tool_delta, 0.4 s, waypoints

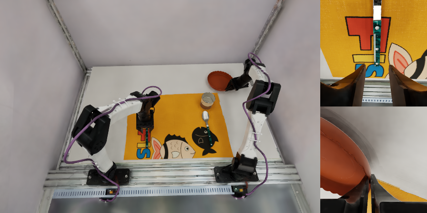R 417 882 706, -15 96 25, 27 29 -92, 4. L -86 842 405, -1 100 10, 100 1 4, 35. Camera 916, -1 83 55, 100 1 0

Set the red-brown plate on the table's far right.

R516493506504509503496 L500500500500500500501
